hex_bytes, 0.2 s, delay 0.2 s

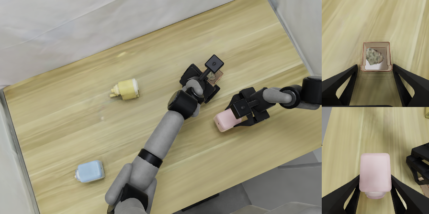R 220 872 182, -57 78 -26, -42 0 91, 53. L 151 926 319, 46 76 46, 71 1 -71, 73. Camera 945, 0 97 24, 100 0 0

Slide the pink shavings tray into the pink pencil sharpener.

80080080080080080078B7F781680A7EF8117F8438
